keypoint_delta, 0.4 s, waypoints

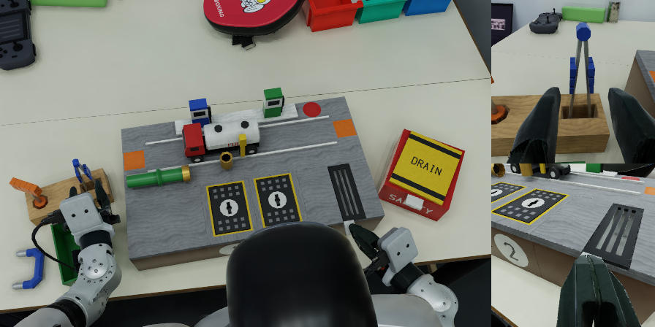R 188 761 276, -58 21 79, 80 -1 60, 0. L -284 753 349, -34 14 93, 94 -1 34, 35. Camera 849, 0 88 47, 100 0 0

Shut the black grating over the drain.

R495502500498500498497500499 L500500500505500502496500498
